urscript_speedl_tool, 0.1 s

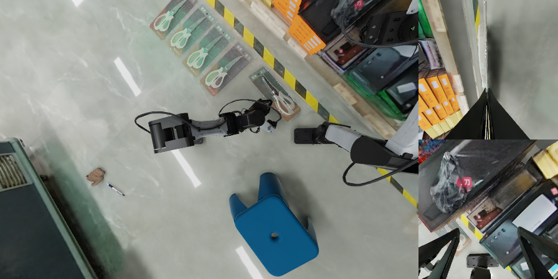R 347 546 261, -1 90 44, 100 0 1, 98. L 93 789 124, 66 54 53, -43 84 -32, 3. Camera 853, -21 98 -4, 98 21 0

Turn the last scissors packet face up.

speedl(in_tool([0.000, 0.000, 0.000, 0.00, 0.00, 0.00]), a=5) # right
rq_move(0) # right
speedl(in_tool([-0.003, 0.003, -0.004, 0.00, 0.00, 0.00]), a=5) # left
rq_move(255) # left
